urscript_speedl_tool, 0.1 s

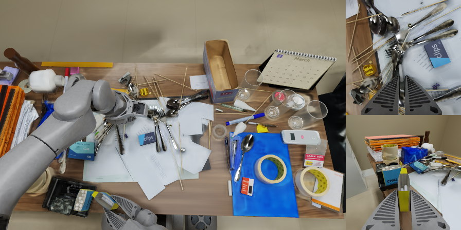R -204 764 -18, -75 47 46, 52 0 85, 30. L -159 790 289, 10 97 20, -14 22 -97, 12. Camera 812, -1 94 34, 100 1 0

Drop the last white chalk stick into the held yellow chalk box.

speedl(in_tool([0.000, 0.000, 0.000, 0.00, 0.00, 0.00]), a=5) # right
rq_move(195) # right
speedl(in_tool([0.000, 0.000, 0.000, 0.00, 0.00, 0.00]), a=5) # left
rq_move(226) # left
